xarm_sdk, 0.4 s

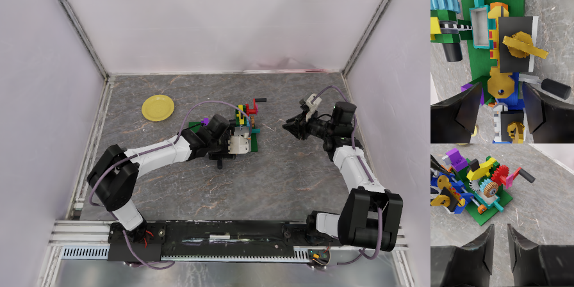R 345 -222 185, 61 73 -30, 76 -64 -1, 21. L 314 11 100, 44 -47 -77, -87 -3 -48, 61. Camera -160 0 962, 48 4 -88, 2 -100 -3
right.set_servo_cartesian([345.0, -221.5, 184.9, -177.7, -72.4, 47.7])
right.set_gripper_position(202)
left.set_servo_cartesian([313.9, 10.9, 99.9, -147.7, -25.1, -103.2])
left.set_gripper_position(598)

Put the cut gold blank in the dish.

right.set_gripper_position(198)
left.set_servo_cartesian([317.3, 10.8, 97.6, -147.0, -25.8, -103.7])
left.set_gripper_position(607)
